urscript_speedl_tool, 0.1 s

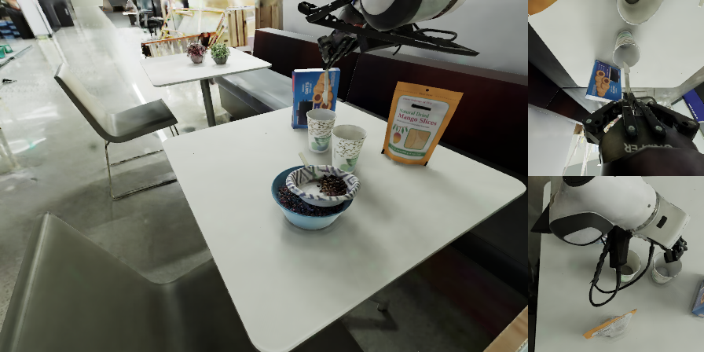R 159 169 710, -27 80 54, -89 1 -46, 10. Camera 422, -2 60 80, 100 4 0

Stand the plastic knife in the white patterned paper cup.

speedl(in_tool([0.023, 0.003, 0.017, 0.00, 0.00, 0.00]), a=5)
rq_move(255)
